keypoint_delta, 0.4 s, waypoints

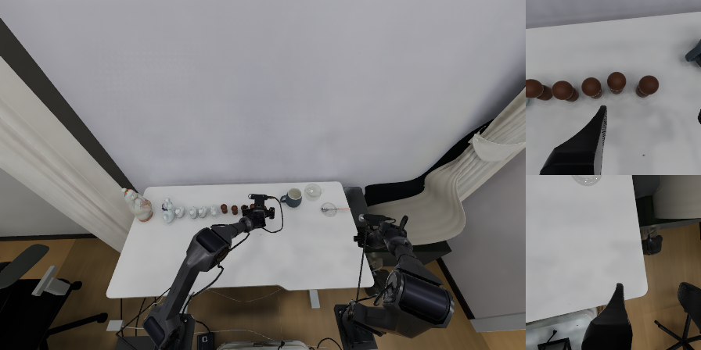R 427 825 324, 13 96 25, 99 -10 -13, 61. L -14 926 526, 1 78 62, 100 3 -5, 99. Camera 1057, 0 78 63, 100 -1 0

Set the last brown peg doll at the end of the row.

R500500500496501500505500499 L472444444507495503498498503
